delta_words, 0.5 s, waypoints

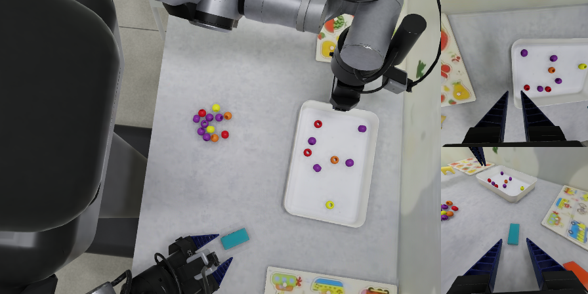R 4 874 -66, 70 58 42, 52 0 -86, 55. L 260 853 257, 12 98 -15, -21 -12 -97, 29. Camera 923, 0 98 17, 100 0 0

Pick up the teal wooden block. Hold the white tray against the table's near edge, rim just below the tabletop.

R right 1 down 4 away 4 ccw 1 close 1 L right 16 down 2 tipaway 1 tipleft 3 close 1
